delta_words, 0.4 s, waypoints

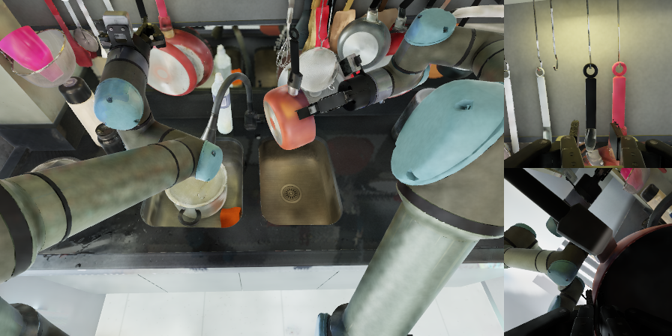R 119 442 445, -92 11 -37, -15 78 61, 5. L -272 332 632, -15 4 99, 99 6 14, 36. Camera 922, 0 83 55, 100 0 0

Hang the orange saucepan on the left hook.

R right 0 tipaway 0 close 5 L right 175 down 16 near 57 tipaway 5 cw 28 tipright 6 close 1
